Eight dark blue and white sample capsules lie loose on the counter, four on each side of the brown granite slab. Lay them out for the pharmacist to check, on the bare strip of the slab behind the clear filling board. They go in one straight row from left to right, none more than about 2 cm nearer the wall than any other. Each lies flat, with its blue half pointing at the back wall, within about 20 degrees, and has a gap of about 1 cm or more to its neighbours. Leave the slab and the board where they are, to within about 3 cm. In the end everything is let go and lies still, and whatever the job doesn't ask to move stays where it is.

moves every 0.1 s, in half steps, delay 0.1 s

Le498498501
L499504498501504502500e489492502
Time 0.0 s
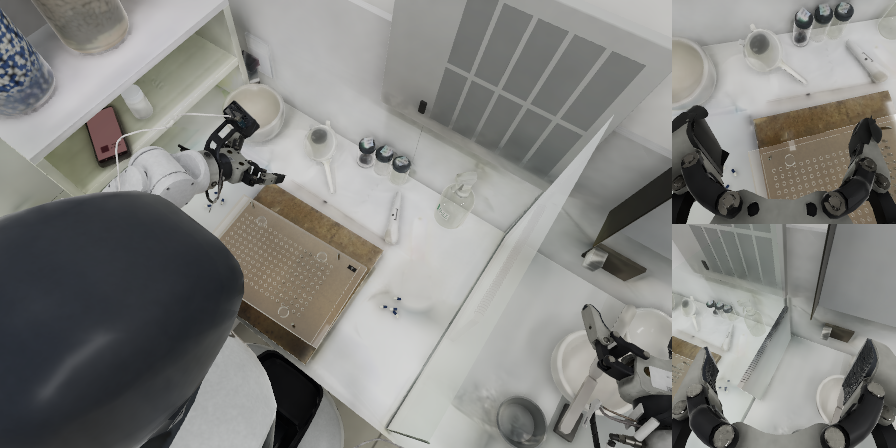C566 R599636278520527594598503479121e552681183 L463694374559558556569498428120e366705321

L499508496503508505500e477484506
L495514493505510507500e467476508
L495518489504514509500e456466510
L493524483503518512500e450456512
L491528480503520512500e443446512
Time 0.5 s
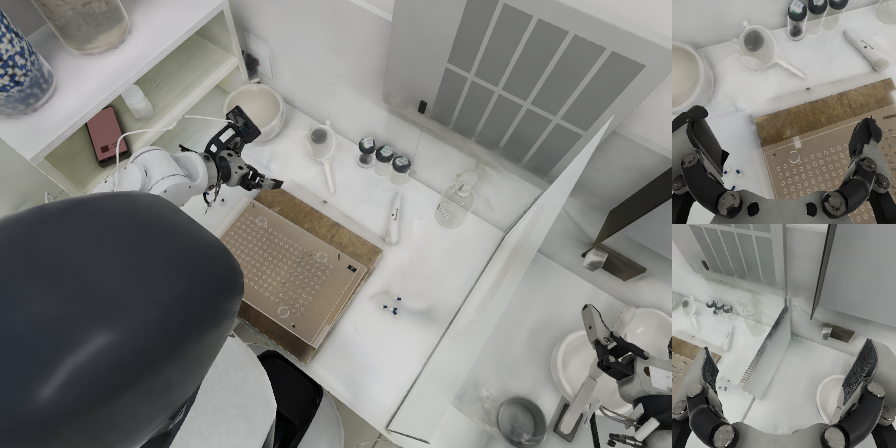C566 R599636278520527594598503479121e552681183 L463697372562560552563503422120e359699322

L486534473502520513500e439436513
L483540468498522516500e439424513
L479542461494524516500e441412513
L473546460492522517500e443400512
L468548457490522517500e451390509
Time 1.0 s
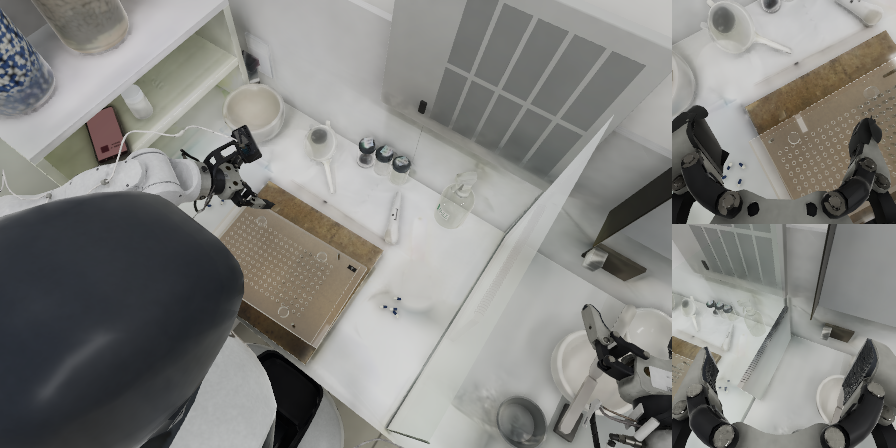C566 R599636278520527594598503479121e552681183 L459705364564567538546506411120e345681326

L463550450487520516500e460380508
L456548450482514517500e470372506
L453546449480512516500e483368504
L450540454479506515500e498364501
L447532461479500515500e513364498
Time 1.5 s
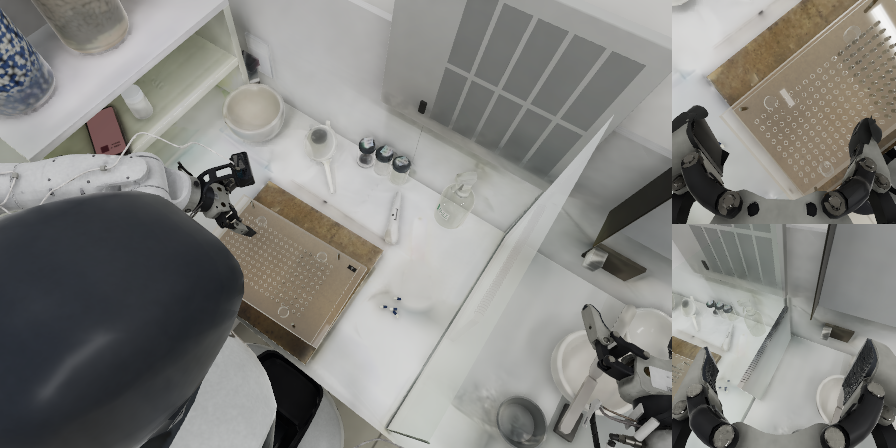C566 R599636278520527594598503479121e552681183 L450716351559579517533496406120e338650328

L449528464479496515500e530366499
L450524473479490515500e545368496
L451520485482484512500e559374494
L452518494485480513500e571384490
L455514504489478512500e580394489
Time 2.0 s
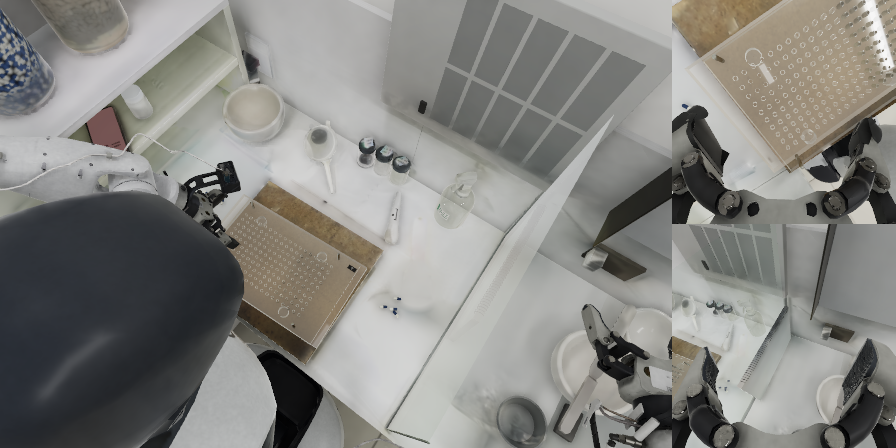C566 R599636278520527594598503479121e552681183 L439721345551586507543482412120e347618326

L459510514493476512500e588406486
L460506523499474513500e594418485
L463504530503472512500e597430482
L466500535507474510500e596442481
L467498540508476509500e593452480
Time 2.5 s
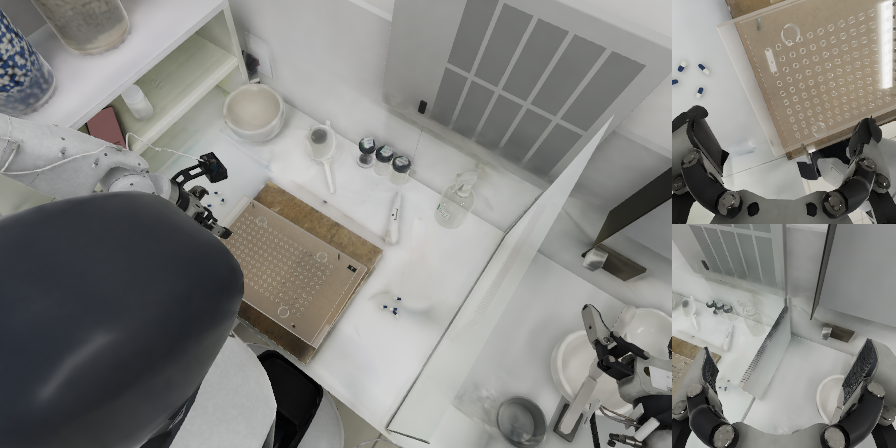C566 R599636278520527594598503479121e552681183 L431722351541590516564484425120e369597322

L468494541513478508500e587464479
L472492541514480507500e580472479
L476492536512482507500e572480482
L479492533511484505500e562486484
L483492528511488505500e549492486
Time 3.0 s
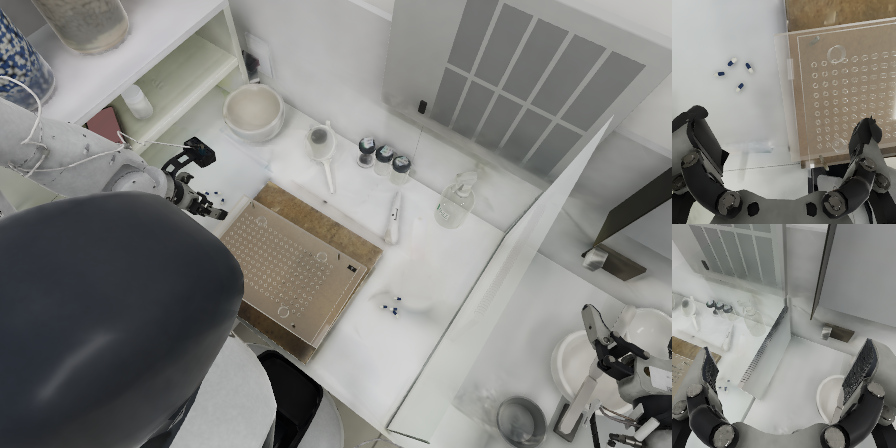C566 R599636278520527594598503479121e552681183 L425720361533589532578494438120e388589318

L487492521509492503500e535494491
L492496510506496501500e520498494
L497500502e508500497
hold
hold
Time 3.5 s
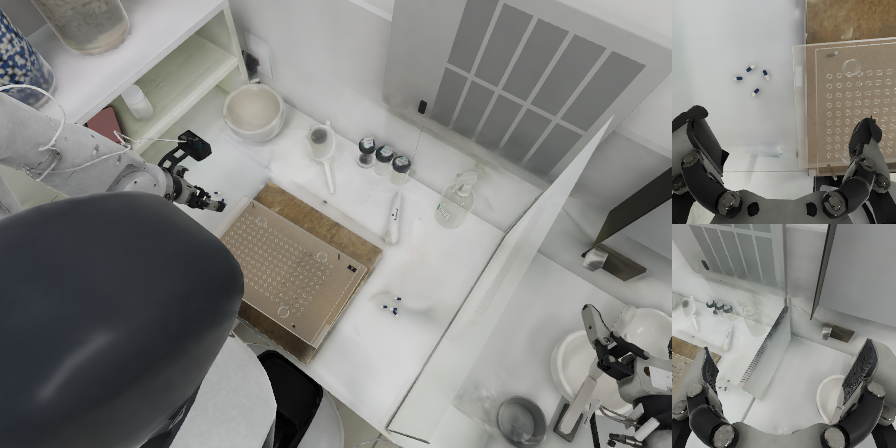C566 R599636278520527594598503479121e552681183 L423718365529587539581499441120e395588316

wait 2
L496508501496508505460
L491514504493514507460
L482528517489528512460
L476542521485538517460
L469552526482544524460
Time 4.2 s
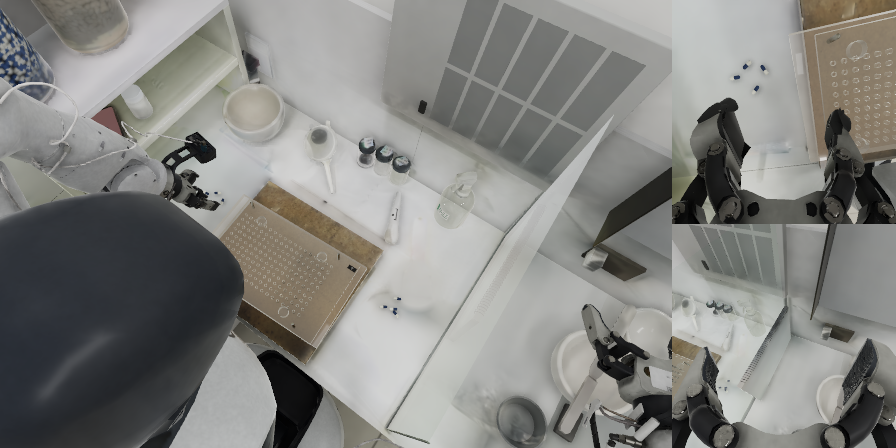C566 R599636278520527594598503479121e552681183 L421723365529592528570499429071e397590320

L468556527482550527460
L467558530485552527472
L469560529486554529485
L473556524490550528495
L475550524494544526500
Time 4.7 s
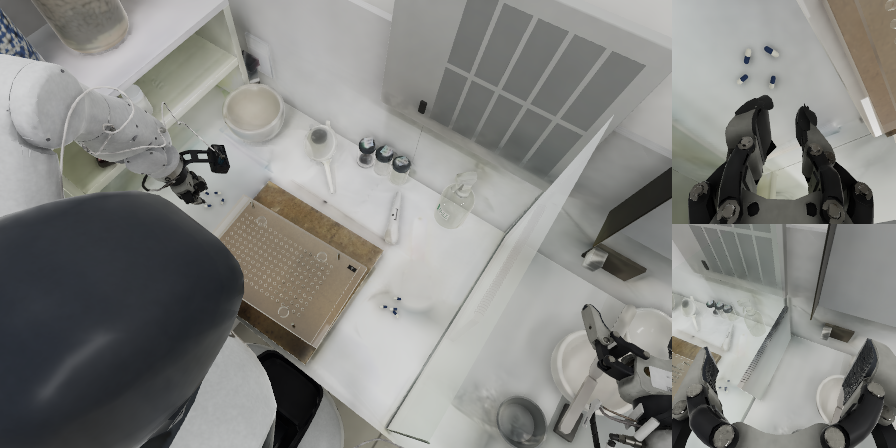C566 R599636278520527594598503479121e552681183 L412736371512599504532500405020e406602333

L484536516496532519500
L491524511497522514500
L497512507499512506500
L501504504
hold
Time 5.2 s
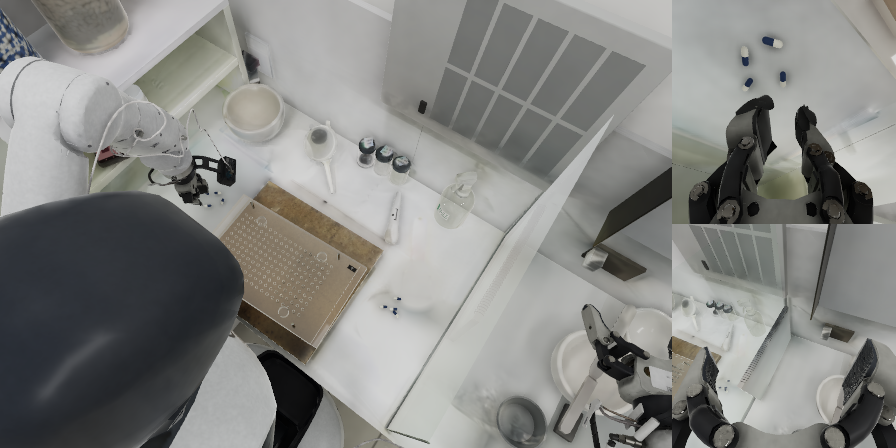C566 R599636278520527594598503479121e552681183 L409743374500600500511500401020e412609337

hold
L502504503
L504510502
L506512501
L506510501
L507510503
L507512503
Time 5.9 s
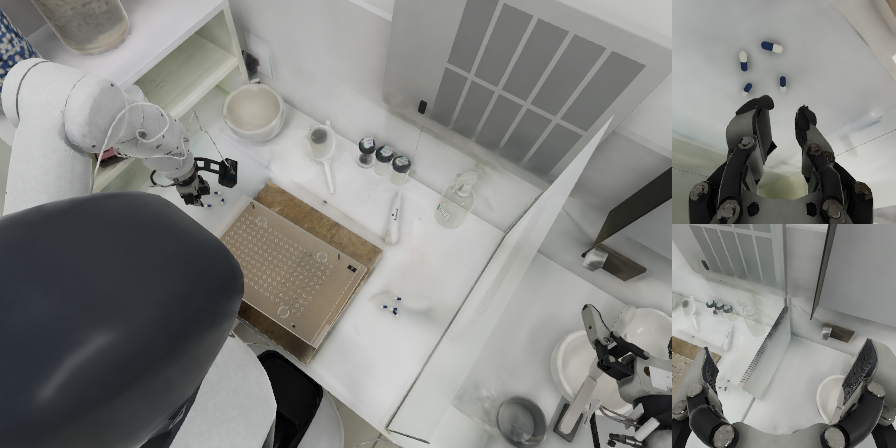C566 R599636278520527594598503479121e552681183 L409745374500600500510500401020e412611338

L507512503
L507512503
L507512503
L507512503
L507512503
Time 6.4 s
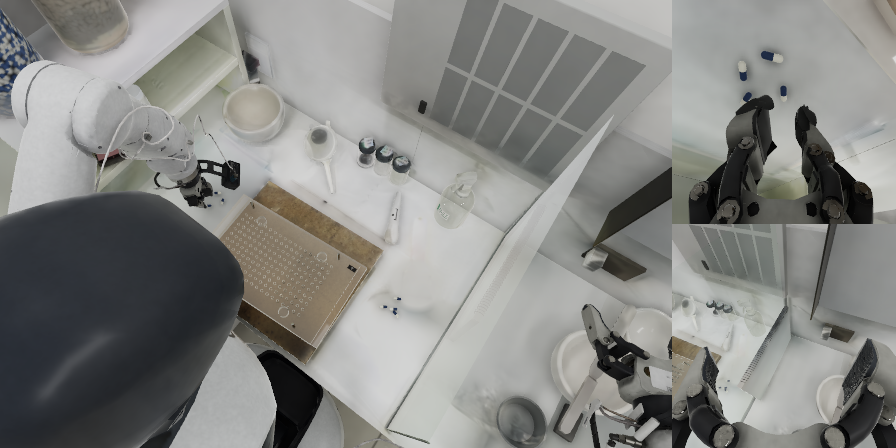C566 R599636278520527594598503479121e552681183 L411748374500600500510500401020e413613339

L507512503
L506512501
L504514502
L504512502500498500500
L504512502
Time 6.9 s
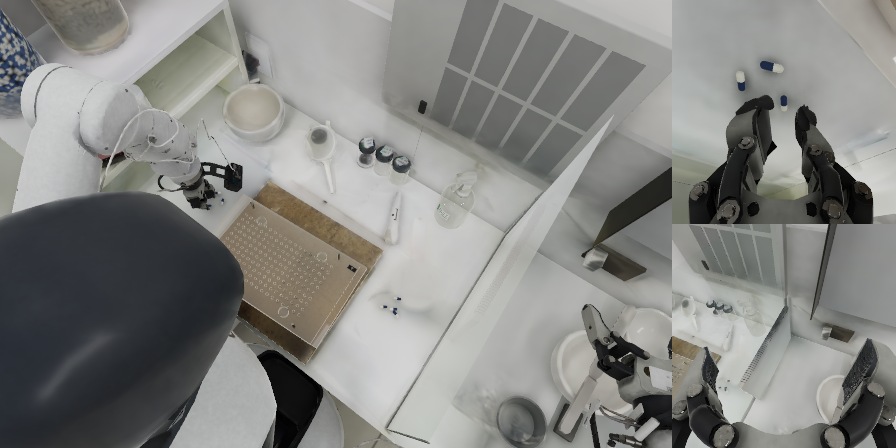C566 R599636278520527594598503479121e552681183 L411751374500600500510500401020e414615341

L501512502
L501512502
L503510501
L504508502
L503508501
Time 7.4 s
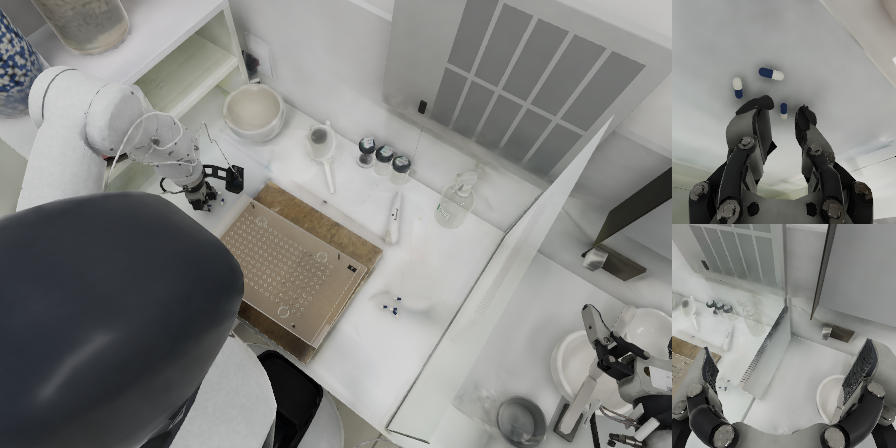C566 R599636278520527594598503479121e552681183 L411754374499600500511500401020e415618342

L502506503
L501506502
L500500500
hold
L500496500
L499494498
L499496498
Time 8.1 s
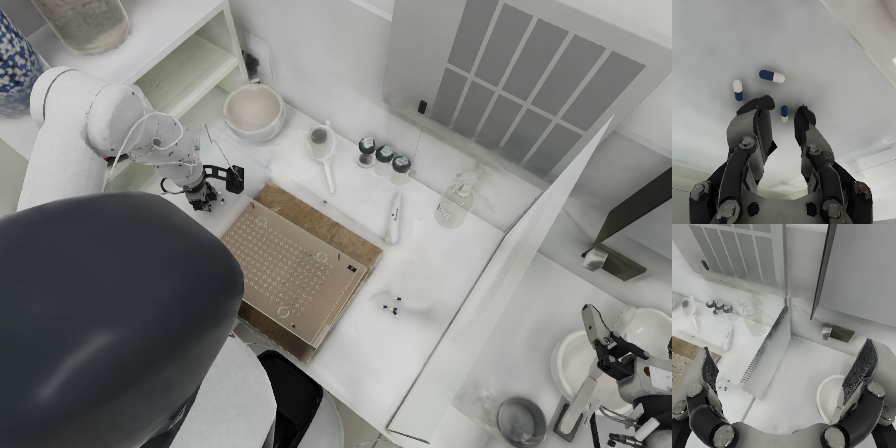C566 R599636278520527594598503479121e552681183 L412754374500600500511500401018e414618342

L497498499500500500493
L498500501500500500493
L498500501500500500484
L498500501500500500487
L498500501500500500495
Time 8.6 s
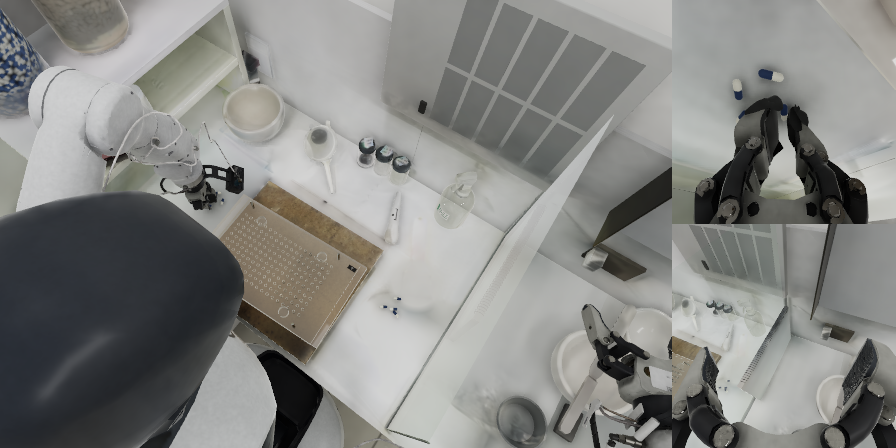C566 R599636278520527594598503479121e552681183 L412754374500600500511500401005e414617342

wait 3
L500492500
L500486500
L500472500
L499462498
L500472500
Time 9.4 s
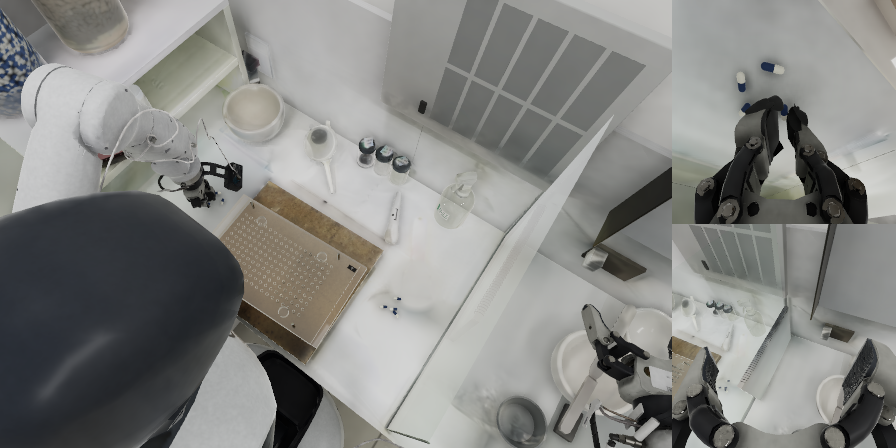C566 R599636278520527594598503479121e552681183 L411750374500600500511500401004e414615341

L500490500
hold
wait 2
L512498507499496503497
L523494516499492503497
L556488539500486500497
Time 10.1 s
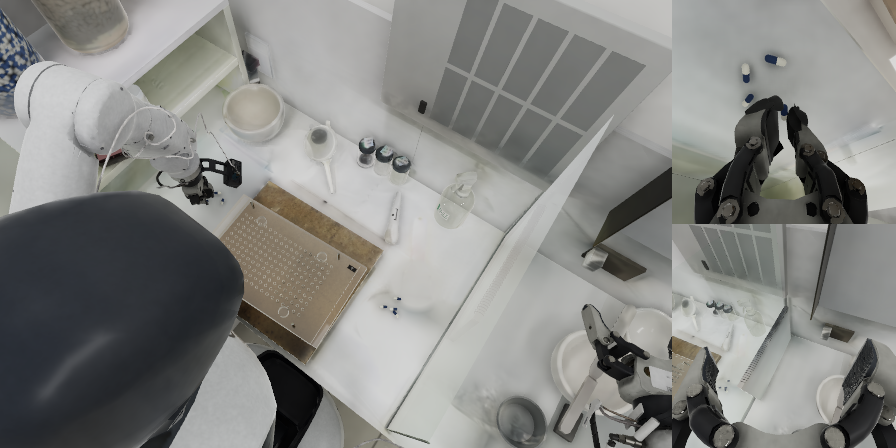C566 R599636278520527594598503479121e552681183 L412747375499600500514500401004e414613339

L575484553502480499497
L594480567503478498497
L597480567502474499497
L609482549502474499497
L617486529502476499497
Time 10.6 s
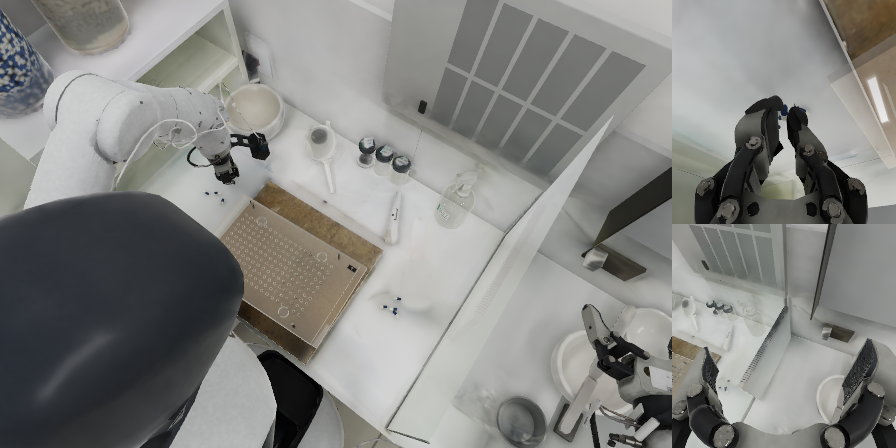C566 R599636278520527594598503479121e552681183 L431743388498600499535500406004e421618339

L619492489502476499497
L612494462502474499497
L607498437499474498497
L602498433501474497497
L601498429500474500497
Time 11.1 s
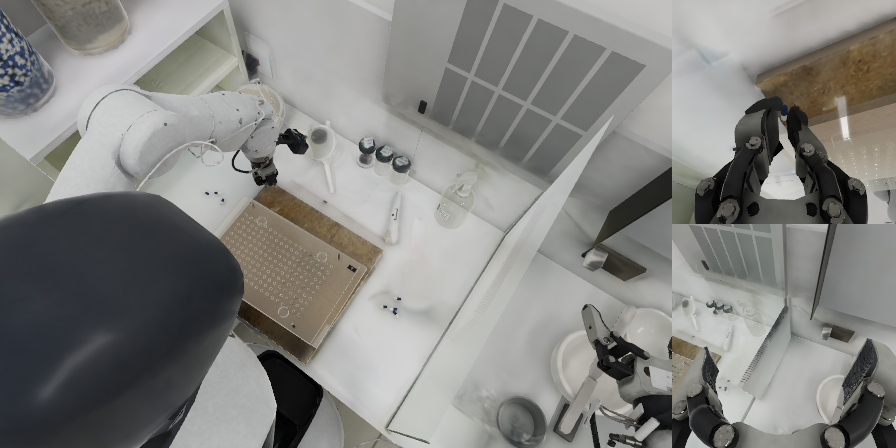C566 R599636278520527594598503479121e552681183 L455741384499600500555501417004e430621336

L597500426500474500497
L601500429499474498497
L599500428499474498497
L598506431499476498497
L594512431500478500497
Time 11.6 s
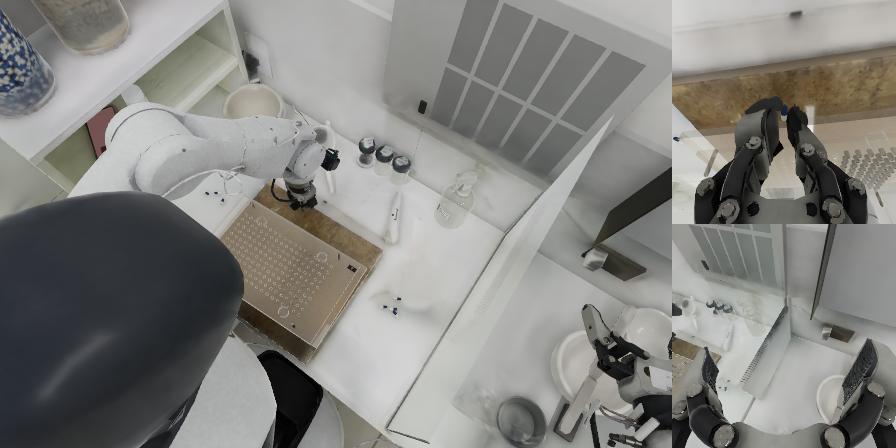C566 R599636278520527594598503479121e552681183 L479741367499600500575501434004e439622328

L566526451500488500497
L542536466e510538510
L515536487e496532522
L510528490
L503514498499498498516
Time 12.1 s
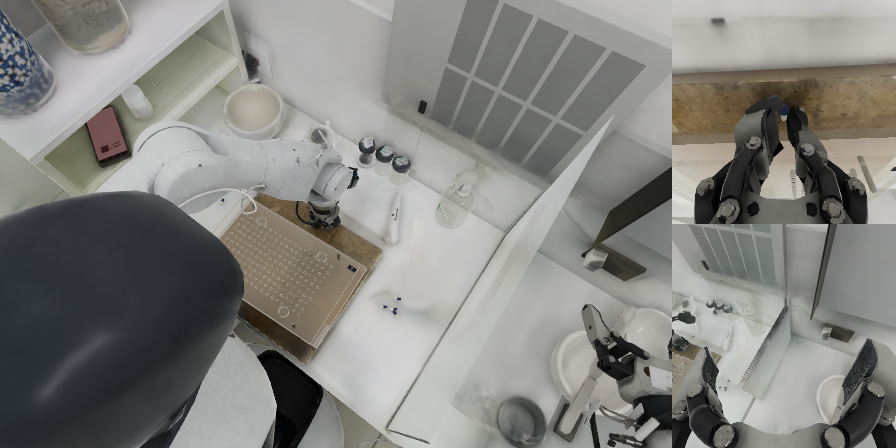C566 R599636278520527594598503479121e552681183 L492748356498600500581501441004e444630327

L503504501499498498516
L502502499500500500512
hold
L503498498
hold
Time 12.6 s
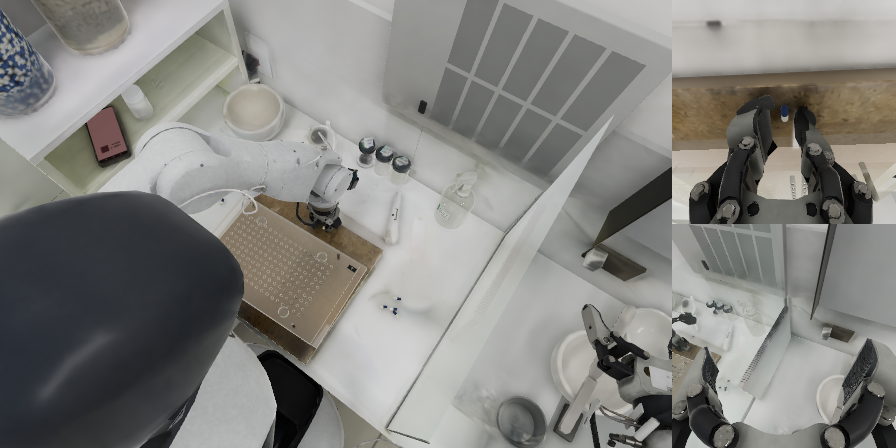C566 R599636278520527594598503479121e552681183 L493749356499600500581501441018e444631327

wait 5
L500492500
L500484500499500498500
L490470507499502498500
L479462515499506498500
L450466537500522500500
L425478553501536502500e456468528
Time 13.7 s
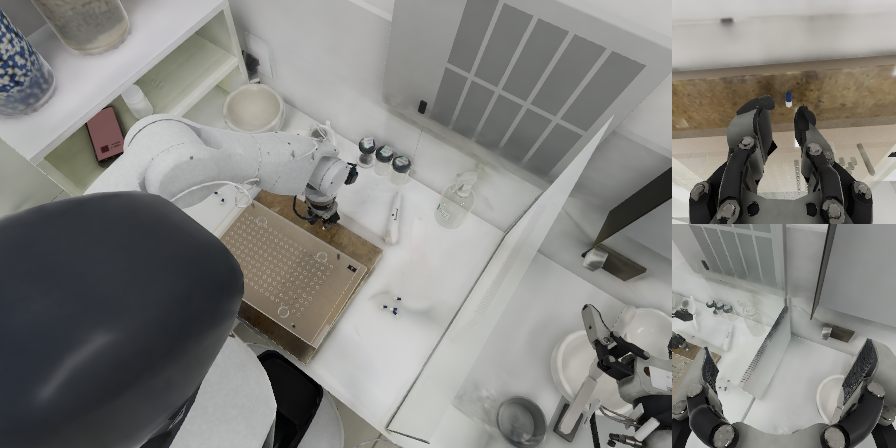C566 R599636278520527594598503479121e552681183 L491743358500600499577499437018e442626328

L410492564501540502500e452476533
L412498560497542499500
L409502562498542501500
L409502565500540500500
L407502563500542500500
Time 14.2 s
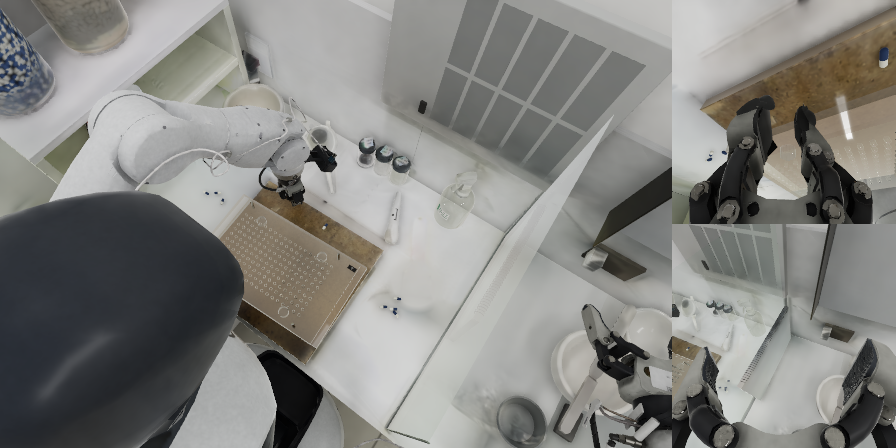C566 R599636278520527594598503479121e552681183 L471741373500600500547500412018e432621334

L407502563500542500500
L406502561499540503500
L408502560499540503500
L404504551500542500500
L397508541500542500500
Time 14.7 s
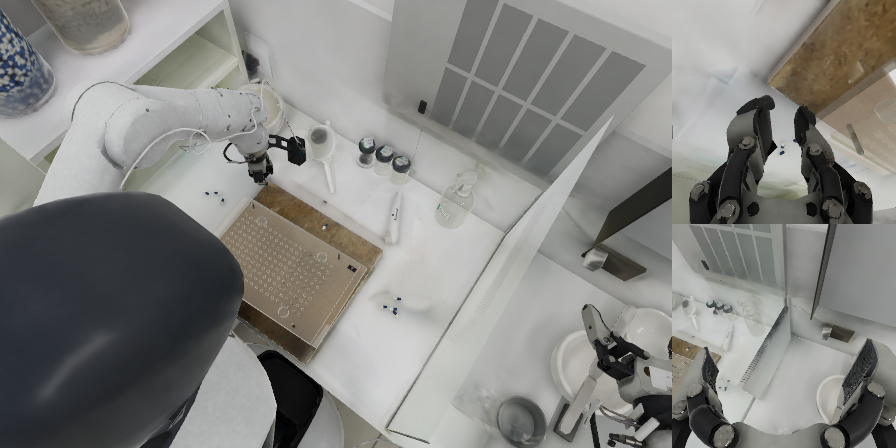C566 R599636278520527594598503479121e552681183 L449741389500600501508501400018e423621340

L392512516498540501500
L391514499497540499500
L393518481496540501500
L394518473497540499500
L406518465497538499500
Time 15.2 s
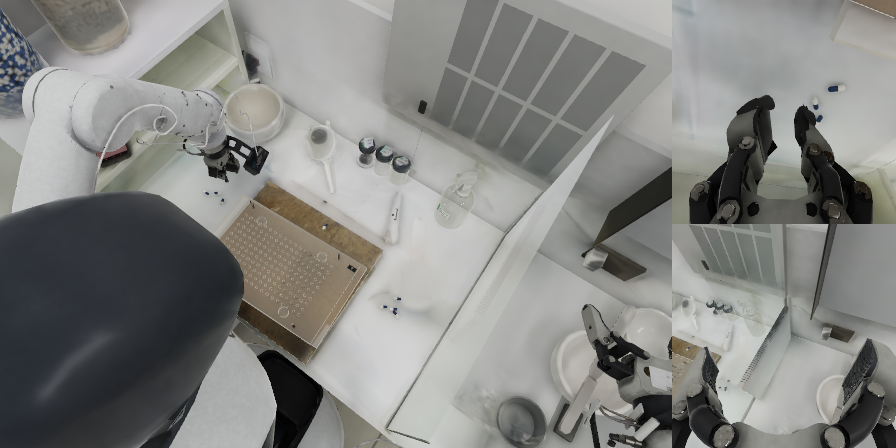C566 R599636278520527594598503479121e552681183 L423744392500600501467501406018e410618344

L411516466497534499500
L435512476499524503500
L453508484502514506500
L479504490501506504500
L490502492
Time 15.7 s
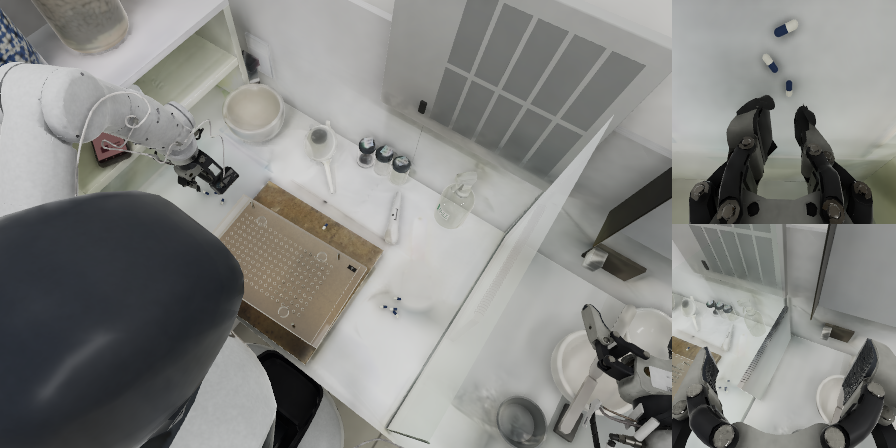C566 R599636278520527594598503479121e552681183 L408747387498600502446500416018e401616344

L495500496
L495502496
L495502496
L495502496
L498502497
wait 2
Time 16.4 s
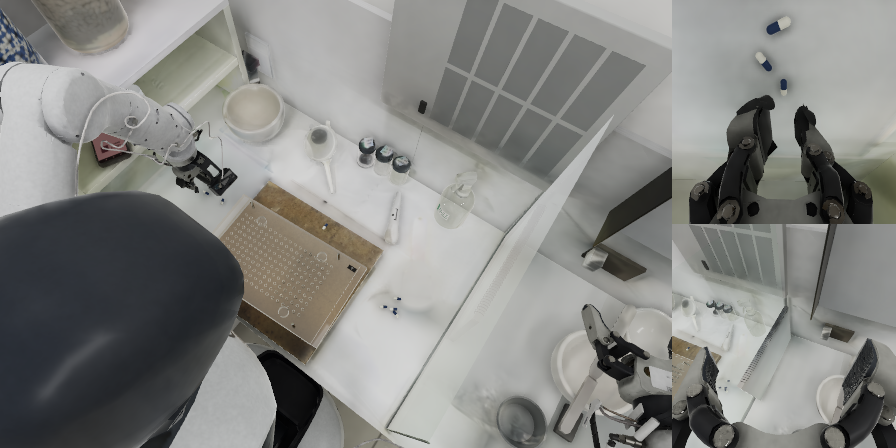C566 R599636278520527594598503479121e552681183 L407747386497600501446500416018e401616344

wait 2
L503504498499500498500
L507508495497498495500
L513514494498498494500
L515518494
L514522495
L509524496499498498500
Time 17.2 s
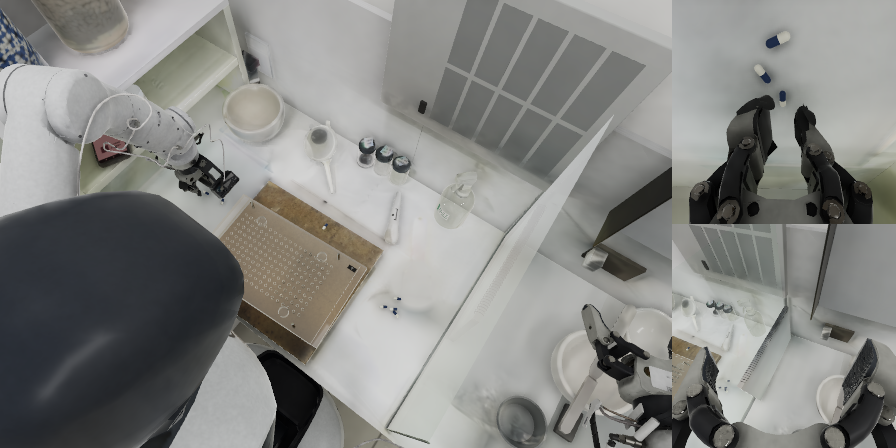C566 R599636278520527594598503479121e552681183 L408750385499600500447500415018e401617345

L506520501
L505516504
L502508503502500499482
L504502502502500499482
L504500502502500499491
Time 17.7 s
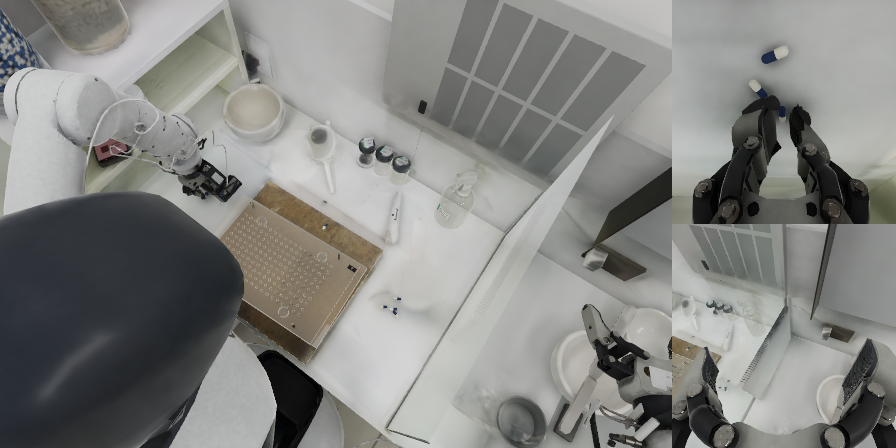C566 R599636278520527594598503479121e552681183 L409754384499600500448499415007e402621347

L504500502
L504500502
L504500502
L504492502
L501486502
L500472500
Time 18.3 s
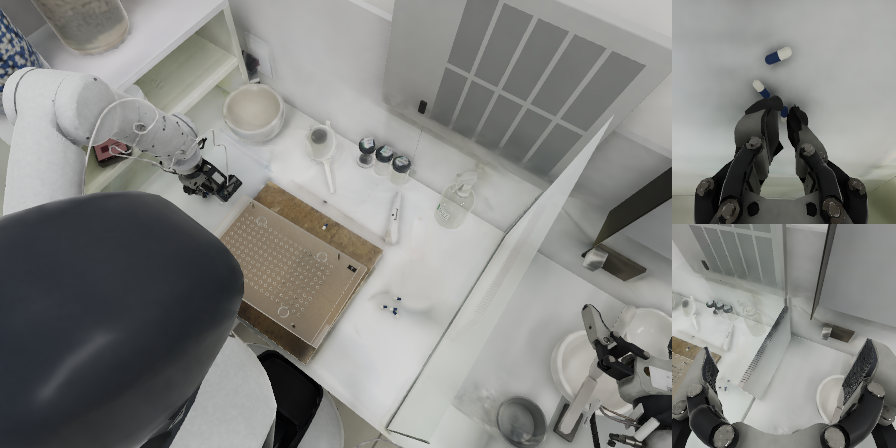C566 R599636278520527594598503479121e552681183 L409754384500600500447500415004e402620346

L497462499
L498472501
L497488502
L494498499
L494500499
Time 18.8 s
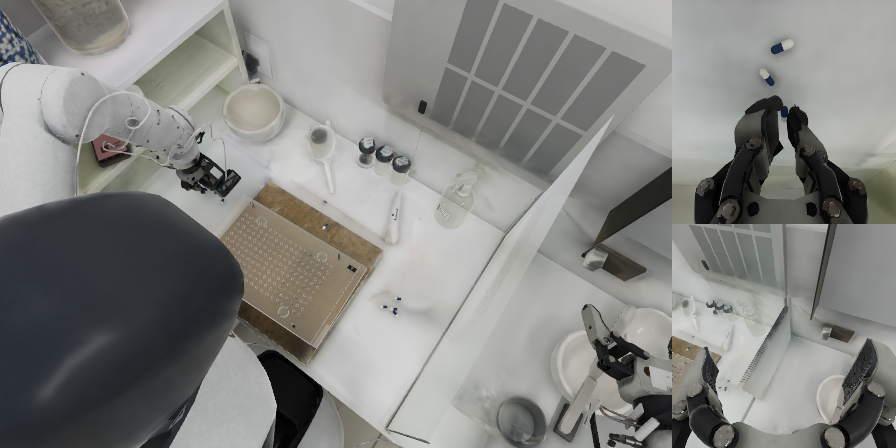C566 R599636278520527594598503479121e552681183 L410748384500600501448501415004e401616344

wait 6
L513496505498494501496
L526494509498486501496
L557488524502474499496
L576484530502462499496
L595480537502456499496
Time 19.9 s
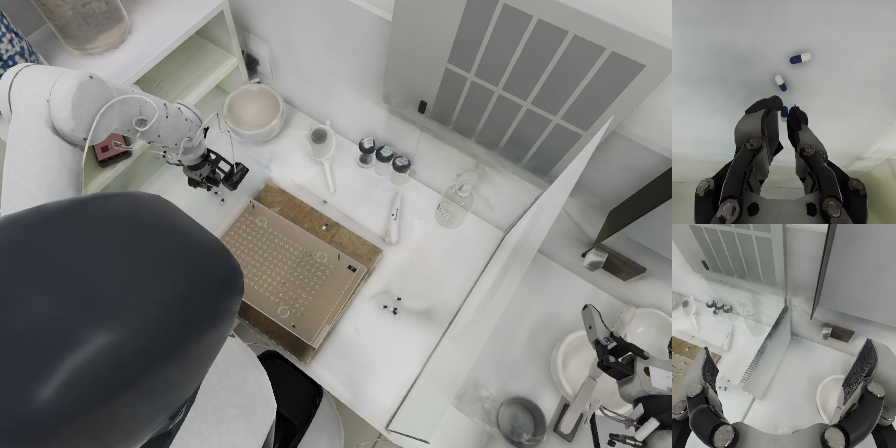C566 R599636278520527594598503479121e552681183 L416746386499600499462499408004e405617344

L601478538502454499496
L606482524502454499496
L606484510503452501496
L604490482501452502496
L601492467500452500496
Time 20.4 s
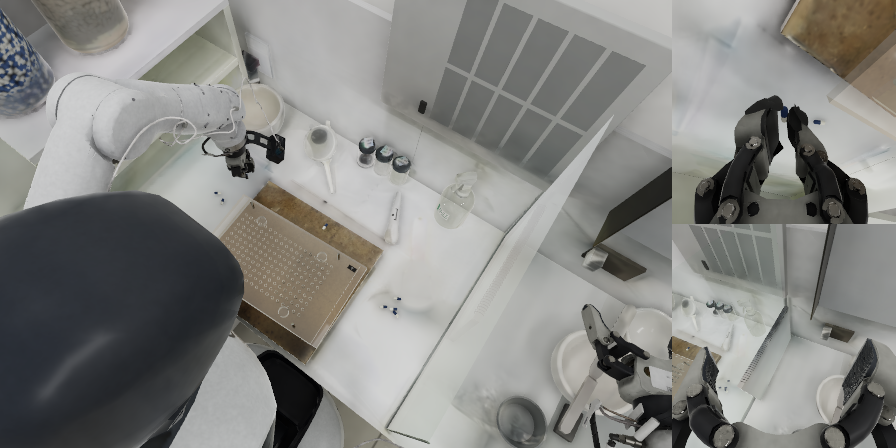C566 R599636278520527594598503479121e552681183 L440742391500600500507500400005e419620341

L594496450500452500496
L591498442500452500496
L590500434500452500496
L590500434500452500496
L589498432500452500496
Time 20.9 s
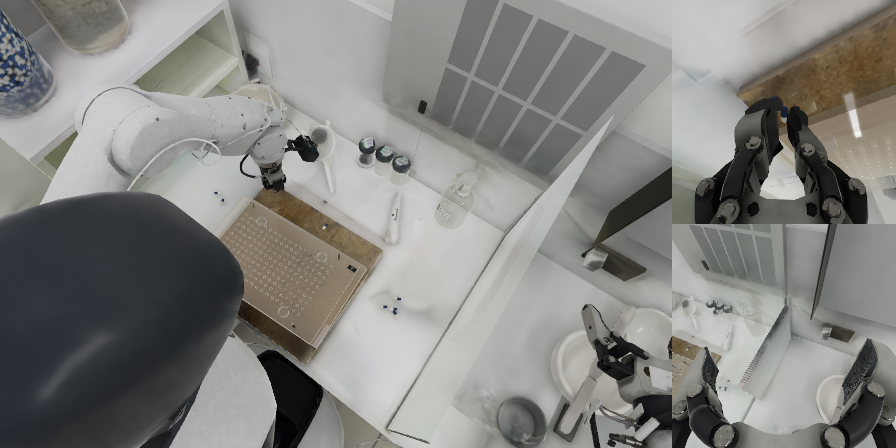C566 R599636278520527594598503479121e552681183 L463741378499600500551500414005e430621335

L590498434499452498496
L588506438499456498496
L585514440499460498496
L559528455499478498496
L537536472499494498496
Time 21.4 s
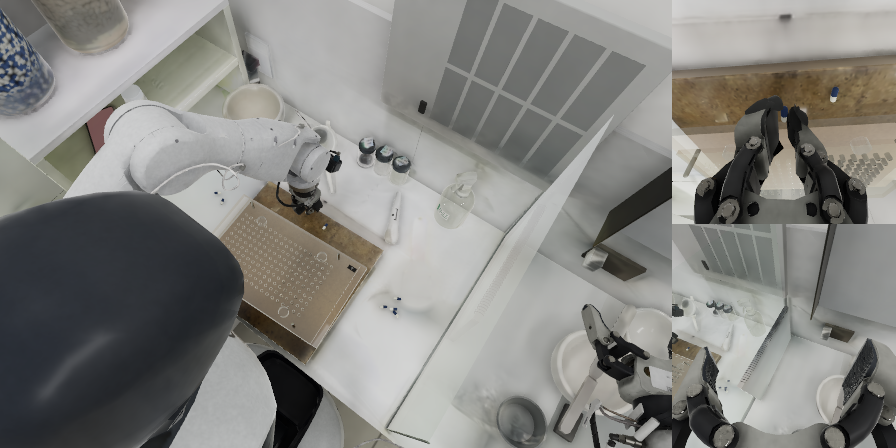C566 R599636278520527594598503479121e552681183 L482742364500600500580500439005e437623330

L514534488
L509526492
L505514497500498500515
L503504498500498500515
L504500499500500500512
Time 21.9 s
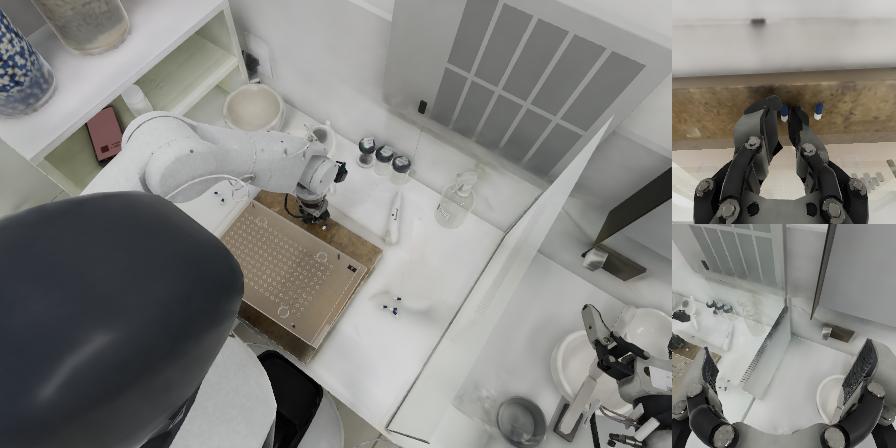C566 R599636278520527594598503479121e552681183 L486749361500600500581500442011e441629330

hold
hold
hold
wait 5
L500490500
L500482500
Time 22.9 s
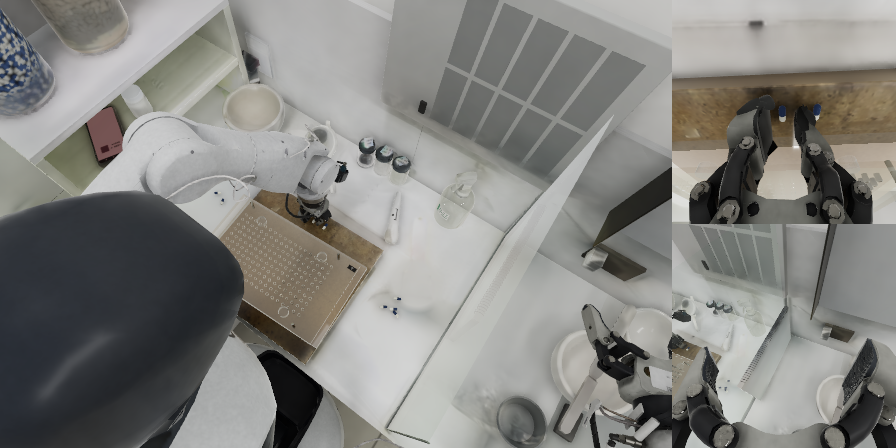C566 R599636278520527594598503479121e552681183 L486748361500600500581500441018e440628330

L488468508500502500500
L477460516500506500500
L448466540500518500500
L422478560500528500500
L402492569501532502500
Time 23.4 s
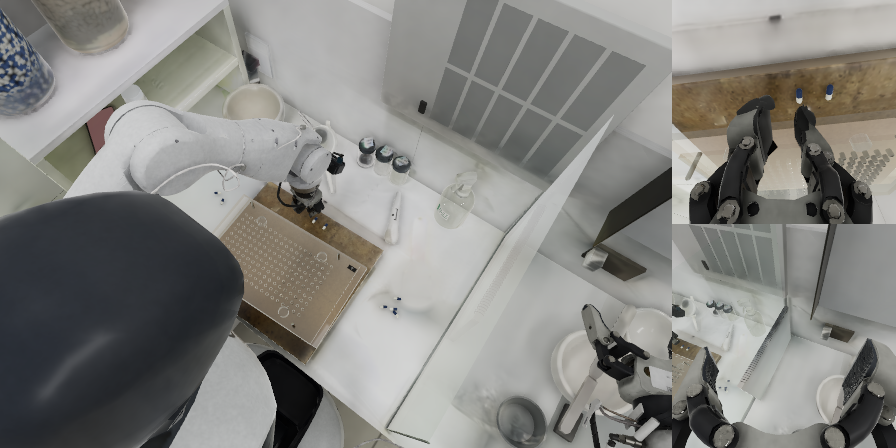C566 R599636278520527594598503479121e552681183 L481741365500600500574499433018e437623331

L402498569500532500500
L404500568500532500500
L402500569500532500500
L402500566500534500500
L401502568500532500500
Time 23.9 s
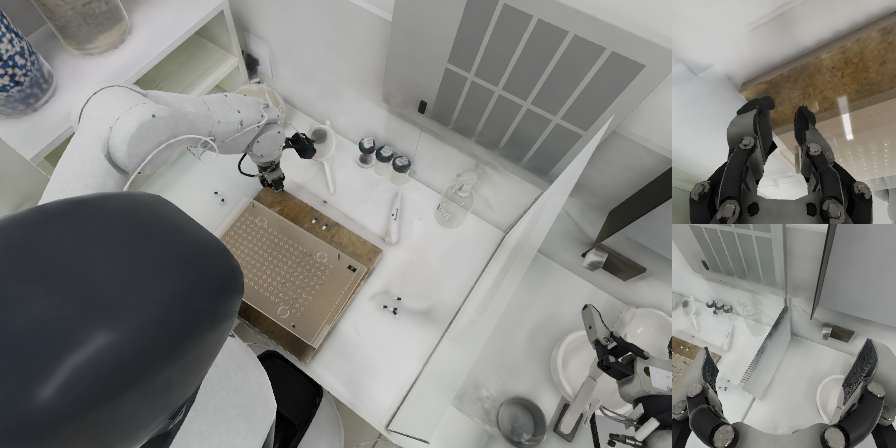C566 R599636278520527594598503479121e552681183 L458741382500600500549500413018e426620337

L395506552501532502500
L389510537501532502500
L386516503498532501500
L387518483498532501500
L396520462496530501500
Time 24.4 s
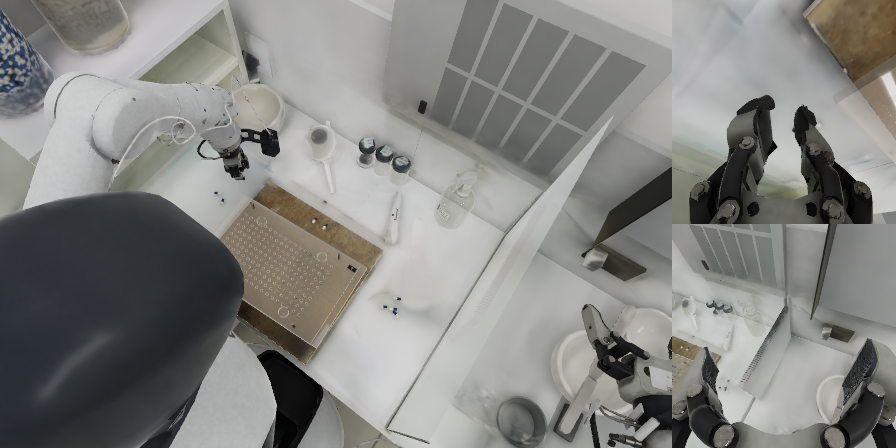C566 R599636278520527594598503479121e552681183 L432743392500600501518501402018e417620342

L406520458497528499500
L431514467497520499500
L454508476497512499500
L479502490
L488502493
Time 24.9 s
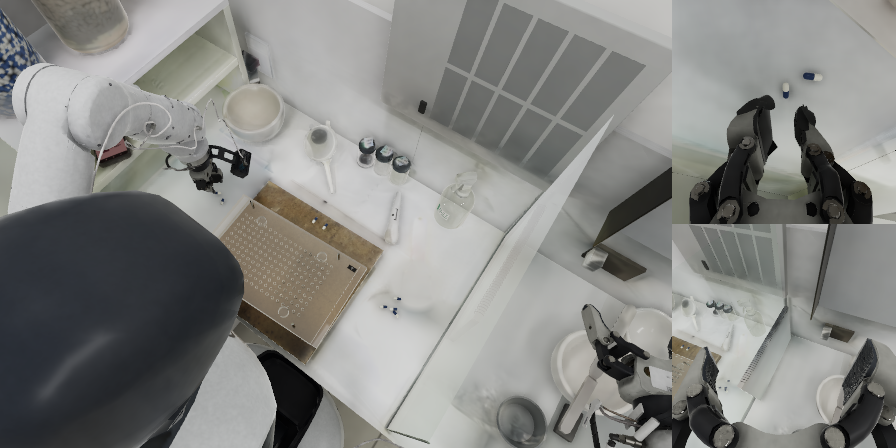C566 R599636278520527594598503479121e552681183 L415747385500600500498500400018e410616343

hold
hold
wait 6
L506504501
L508508502
L516514502
